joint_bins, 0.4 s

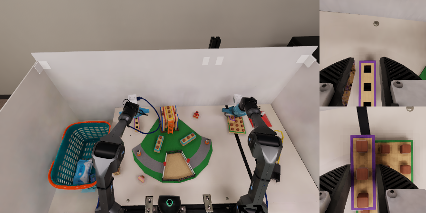R joints -13 127 -104 2 50 -3, 528 -385 43, 37 -6 -93, -15 -99 0, 31. L joints -12 118 -95 13 43 -24, 523 218 84, 50 5 -86, 10 -99 0, 33. Camera -80 70 905, 63 0 -78, -2 -100 -1

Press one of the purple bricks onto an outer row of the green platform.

126 94 156 148 138 76 0 128 128 128 128 128 128 94
